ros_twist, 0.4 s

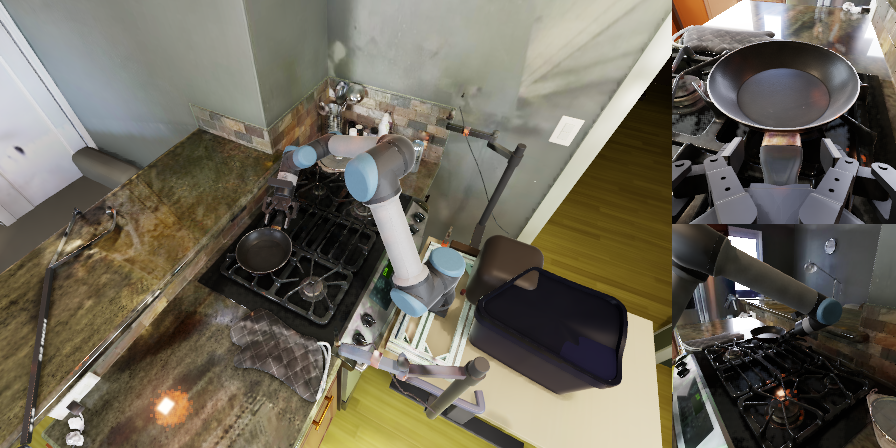R 627 85 102, -19 81 -55, 97 24 1, 68. Camera 33 706 1072, 31 -57 -76, -88 -47 0

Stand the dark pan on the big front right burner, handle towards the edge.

twist: {linear: {x: 0.000, y: 0.000, z: -0.001}, angular: {x: -0.01, y: 0.00, z: 0.00}}
gripper: {position: 0.027}
